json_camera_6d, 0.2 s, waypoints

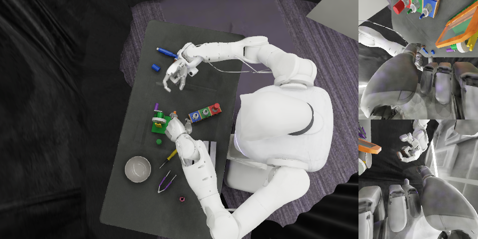R -18 -144 1218, 10 96 -26, 96 -16 -24, 43, tips -54 -63 200, -52 -116 198, -28 -72 101, -7 -73 95, 13 -82 86. L 10 -2 1211, 17 -29 94, -94 -32 8, 39, tips -50 67 197, -48 115 197, -26 75 101, -7 77 96, 12 80 85. Camera 1402, 0 -21 -98
{"right": {"position": [-0.018, -0.144, 1.218], "rotation": [0.269, 0.229, 0.935, 0.958, -0.160, -0.236], "gripper": 0.043, "thumb": [-0.054, -0.063, 0.200], "index": [-0.052, -0.116, 0.198], "middle": [-0.028, -0.072, 0.101], "ring": [-0.007, -0.073, 0.095], "little": [0.013, -0.082, 0.086]}, "left": {"position": [0.010, -0.002, 1.211], "rotation": [-0.281, 0.902, 0.327, -0.944, -0.321, 0.076], "gripper": 0.039, "thumb": [-0.050, 0.067, 0.197], "index": [-0.048, 0.115, 0.197], "middle": [-0.026, 0.075, 0.101], "ring": [-0.007, 0.077, 0.096], "little": [0.012, 0.080, 0.085]}}

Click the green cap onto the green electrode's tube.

{"right": {"position": [-0.018, -0.144, 1.218], "rotation": [0.269, 0.228, 0.936, 0.958, -0.160, -0.236], "gripper": 0.046, "thumb": [-0.054, -0.063, 0.200], "index": [-0.052, -0.116, 0.198], "middle": [-0.028, -0.072, 0.101], "ring": [-0.007, -0.073, 0.095], "little": [0.013, -0.082, 0.086]}, "left": {"position": [-0.036, 0.031, 1.205], "rotation": [-0.228, 0.919, 0.322, -0.964, -0.259, 0.057], "gripper": 0.042, "thumb": [-0.050, 0.067, 0.196], "index": [-0.048, 0.115, 0.197], "middle": [-0.026, 0.075, 0.101], "ring": [-0.007, 0.077, 0.096], "little": [0.012, 0.080, 0.085]}}
